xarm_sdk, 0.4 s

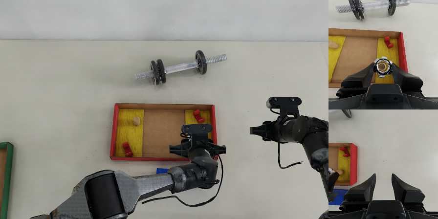R 305 -324 136, 34 1 -94, 1 -100 -1, 41. L 291 -104 68, 61 0 -79, 1 -100 1, 46. Camera 11 0 909, 42 0 -91, 2 -100 1
right.set_servo_cartesian([304.7, -323.8, 136.4, -179.3, -19.7, 0.4])
right.set_gripper_position(353)
left.set_servo_cartesian([291.0, -103.9, 67.7, 179.3, -37.9, 1.2])
left.set_gripper_position(389)

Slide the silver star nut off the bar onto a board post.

right.set_servo_cartesian([304.7, -323.8, 136.3, -179.3, -19.7, 0.4])
right.set_gripper_position(362)
left.set_servo_cartesian([291.0, -100.3, 62.5, 179.5, -37.9, 0.9])
left.set_gripper_position(0)
